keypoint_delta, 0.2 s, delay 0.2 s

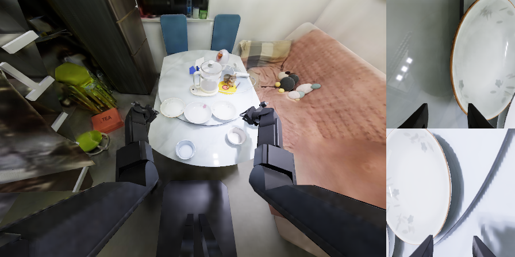R 314 556 405, -35 76 54, 70 60 -39, 32. L -236 560 425, 33 74 59, 63 -64 45, 31. Base. Camera 636, 0 87 50, 100 0 0

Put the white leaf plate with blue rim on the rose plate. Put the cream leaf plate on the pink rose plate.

R507509507482489497476501485 L503511507516490499523501487 B500500500
